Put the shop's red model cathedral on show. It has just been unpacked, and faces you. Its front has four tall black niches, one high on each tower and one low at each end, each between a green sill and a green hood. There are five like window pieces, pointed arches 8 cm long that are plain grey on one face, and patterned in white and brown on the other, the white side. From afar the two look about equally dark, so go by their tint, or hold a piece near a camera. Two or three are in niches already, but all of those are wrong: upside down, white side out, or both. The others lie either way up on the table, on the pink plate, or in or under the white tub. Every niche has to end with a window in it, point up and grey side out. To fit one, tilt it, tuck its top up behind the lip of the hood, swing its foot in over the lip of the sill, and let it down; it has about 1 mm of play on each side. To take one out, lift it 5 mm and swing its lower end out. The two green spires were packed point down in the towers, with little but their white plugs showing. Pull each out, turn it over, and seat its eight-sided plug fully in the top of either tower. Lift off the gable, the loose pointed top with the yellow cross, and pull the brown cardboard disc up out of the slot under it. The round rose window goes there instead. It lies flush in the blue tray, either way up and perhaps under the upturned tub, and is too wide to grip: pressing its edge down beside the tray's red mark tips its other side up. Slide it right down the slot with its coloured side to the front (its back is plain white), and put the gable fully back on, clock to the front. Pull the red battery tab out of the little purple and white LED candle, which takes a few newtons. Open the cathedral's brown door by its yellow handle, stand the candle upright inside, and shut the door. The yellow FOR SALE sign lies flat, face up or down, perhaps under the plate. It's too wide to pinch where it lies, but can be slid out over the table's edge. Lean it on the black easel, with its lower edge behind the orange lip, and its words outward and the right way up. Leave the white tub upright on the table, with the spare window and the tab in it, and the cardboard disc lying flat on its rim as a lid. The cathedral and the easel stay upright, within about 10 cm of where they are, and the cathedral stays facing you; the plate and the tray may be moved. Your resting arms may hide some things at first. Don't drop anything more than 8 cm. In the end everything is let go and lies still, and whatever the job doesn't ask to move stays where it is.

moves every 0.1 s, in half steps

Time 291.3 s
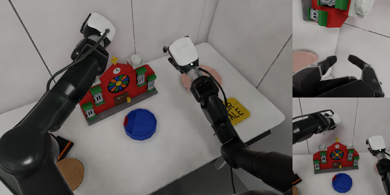C554 R524642408474569568449430551024e581670319 L459616388451583527535490593057e450592287

L471554476487488480500e483538492
L465558473487486478500e479540489
L472562472485490480500
L478558473484494484500
L483546475486494486500
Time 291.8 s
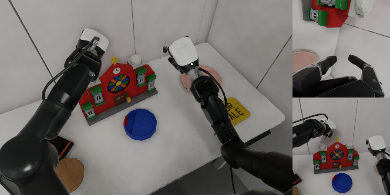C554 R524642408474569568449430551024e581670319 L456629383463592514527497596057e447598285

L487536480490496488500
L488524486493498493500
L487522492
L486520496
L488518498
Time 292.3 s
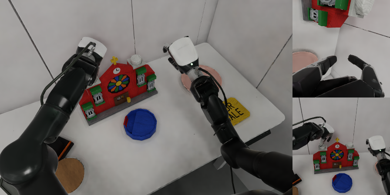C554 R524642408474569568449430551024e581670319 L455635381467594509526500597058e446601285

L490516501
L492514503
L492514501
L494514501
L496510499
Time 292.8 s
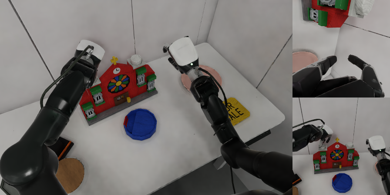C554 R524642408474569568449430551024e581670319 L453638381467594509525500597058e446603284

L498504500
hold
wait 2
L496508501
L492516503
L490520501
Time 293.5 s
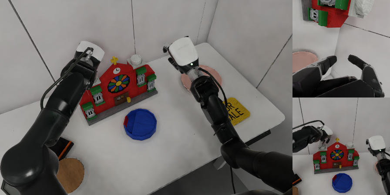C554 R524642408474569568449430551024e581670319 L452640381467594509526500597058e446604284

L492516499
L496512501
L496512501
L494516501
L492518501500502502500
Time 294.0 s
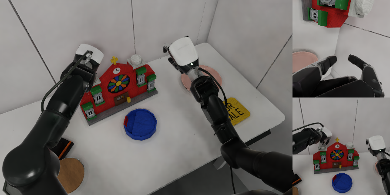C554 R524642408474569568449430551024e581670319 L451643382467594509526500597058e446606284

L494512501
L498508500500500500462
L500502500500500500462
L500502500500500500484
L500502500500500500486
L500500500500500498486
L500502500500500500486
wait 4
R502506500 L498474500
R504510503500502502500 L496446497500498498490
